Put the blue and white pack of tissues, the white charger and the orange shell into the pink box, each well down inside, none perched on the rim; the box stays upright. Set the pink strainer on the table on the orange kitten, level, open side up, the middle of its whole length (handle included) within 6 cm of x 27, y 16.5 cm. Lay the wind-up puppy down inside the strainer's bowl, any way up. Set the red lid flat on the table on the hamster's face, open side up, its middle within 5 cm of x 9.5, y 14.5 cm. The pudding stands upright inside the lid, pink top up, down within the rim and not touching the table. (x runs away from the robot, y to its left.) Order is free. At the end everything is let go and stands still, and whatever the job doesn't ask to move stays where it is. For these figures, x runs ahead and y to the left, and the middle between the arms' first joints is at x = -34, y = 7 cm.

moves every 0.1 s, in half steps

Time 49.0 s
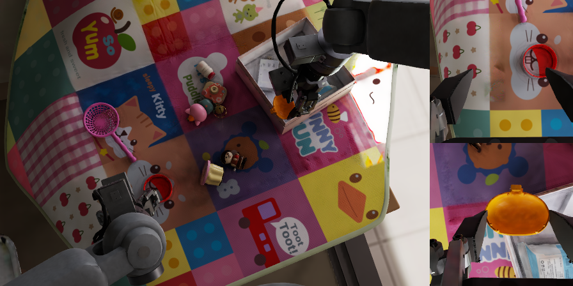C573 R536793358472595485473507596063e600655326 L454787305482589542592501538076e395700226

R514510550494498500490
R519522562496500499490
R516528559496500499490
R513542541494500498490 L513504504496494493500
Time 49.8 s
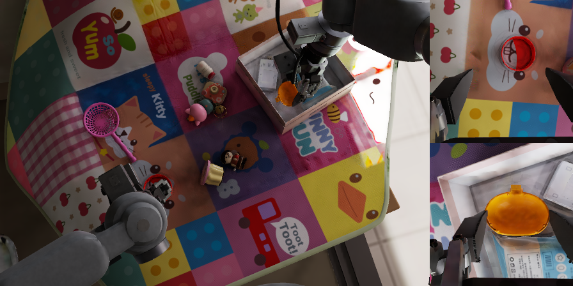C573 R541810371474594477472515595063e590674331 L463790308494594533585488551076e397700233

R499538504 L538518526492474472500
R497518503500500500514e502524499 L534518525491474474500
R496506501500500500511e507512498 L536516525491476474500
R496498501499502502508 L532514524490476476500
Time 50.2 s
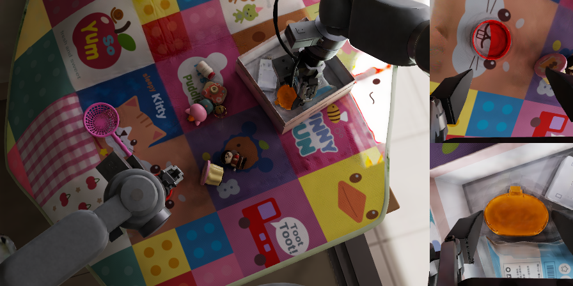C573 R541813371474594477471515595072e589678331 L473793312508596526571476566076e399705236

L529514521490478478500
R503478503 L527514521494480479500
R502456507 L523514520493482481500e514542496
R508436515 L519512514494484486500e515546492
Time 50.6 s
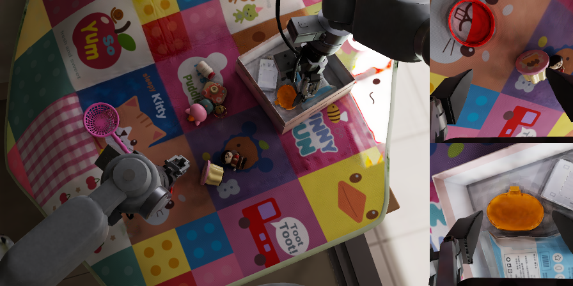C573 R541808372473594477472515595072e591675331 L480795316519595523557470576076e402711236

R514432517 L517510511495486488500
R516442515 L512508508495490490500
R523446515 L511506512497492491500
R532444518 L511508512497490491500e516540490
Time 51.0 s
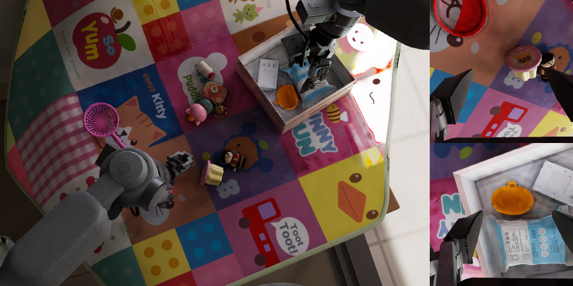C573 R545795375473594477472515595072e595668329 L483796317525594522549468581076e404716236

R534446520e533482489 L512508508497490491500e519546487
R535454521e532490491 L513508506497492491500
R529460521 L508506509496494493500
R527466521 L508504509498494493500e514528494
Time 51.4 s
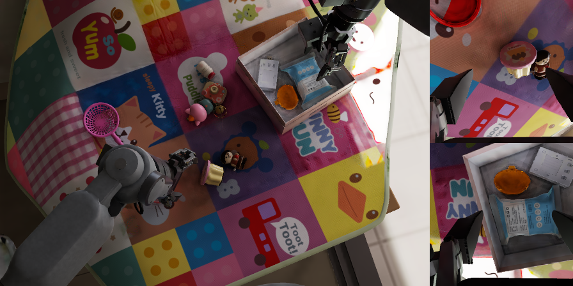C573 R552787379474594477472516595072e600665328 L486797319530593521543467584076e407722234

R522472517 L507506506499494496500e517534491
R517480511 L506506502
R516486509 L508504507497494495500
R517488507 L512504510497490491500
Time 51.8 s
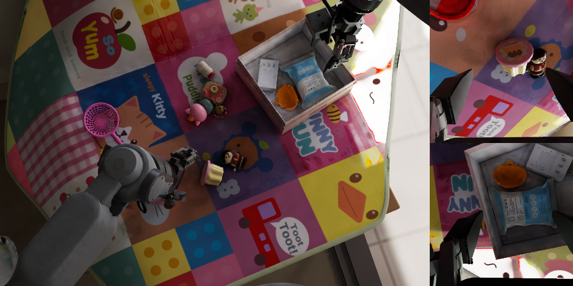C573 R555783381473594477472515595072e602663327 L488798319533592521538467586076e409727233

R517490507 L512508510497492491500e521532492
R515490506 L508508507496494493500e524538490
R515490506 L511506505496492493500
R515490506 L508506507495492494500
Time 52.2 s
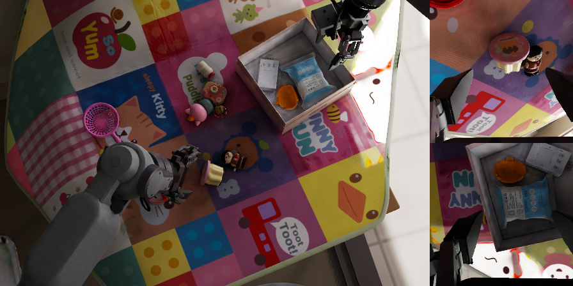C573 R557781382473594477472515595072e603663327 L491799321538590520532467589076e413733231

R515492506 L510506507498494493500
R509494505 L505504506e514518496
R505498504 Le512516495
hold
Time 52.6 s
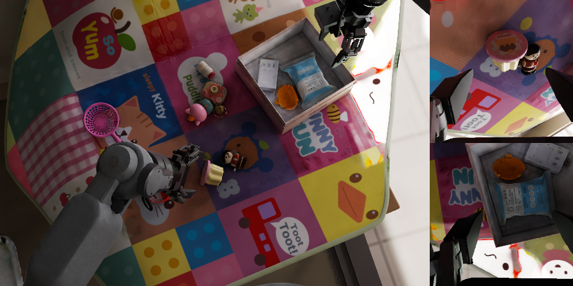C573 R558780383473594477472515595072e603663326 L492799321540589521529466590076e415736230

hold
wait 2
L504522507499498502500
L508542515
L512554514
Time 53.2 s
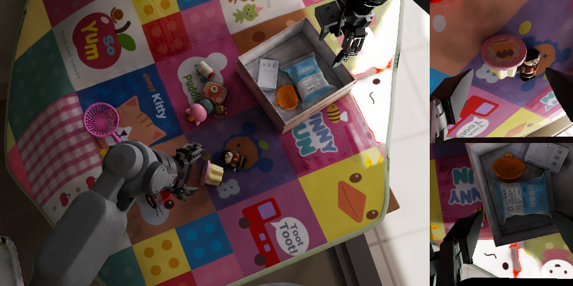C573 R558780383473594477472515595072e603663326 L493804324539590521529466590076e417737232

L509556511498498501500e535536500
L506540508e533534495
L507530504
L502526509
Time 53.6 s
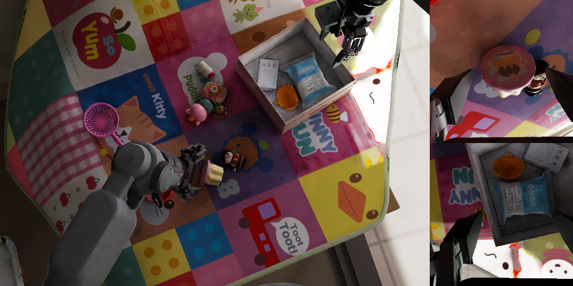C573 R558780383473594477472515595072e603663326 L495812325538590521528467590076e422742232

L503516505500498500500
L502508499498498499463
L500502500500498500463
L500500500500500500474
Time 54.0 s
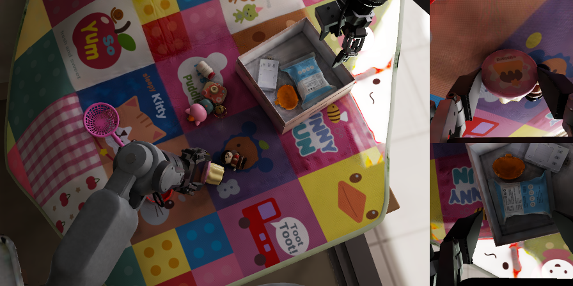C573 R558780383473594477472515595072e603663326 L495814326538590521528467590056e423743232

L500500500500500500484
L500500500500500500484
L500500500500500500484
L498486499503502505490
L498472499505504510490
L498468501509506513490e494494505
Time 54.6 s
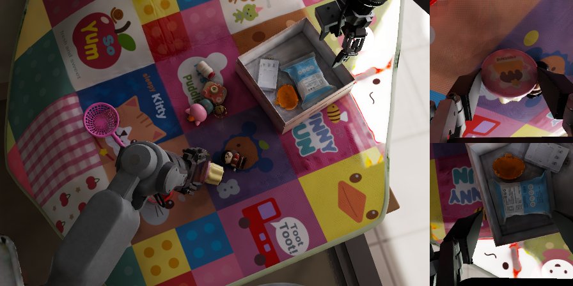C573 R558780383473594477472515595072e603663326 L495811326534591522531467589056e422742233

L494474500509508517490e493490504
L497486497505504510490
L502492501
hold
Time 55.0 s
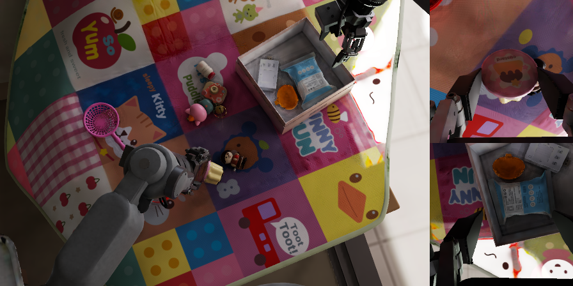C573 R558780383473594477472515595072e603663326 L494809325529592524535466587056e421741233

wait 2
L494490500505504510490
L490480499511508518490
L487474494515512525490
L478474489516512532490
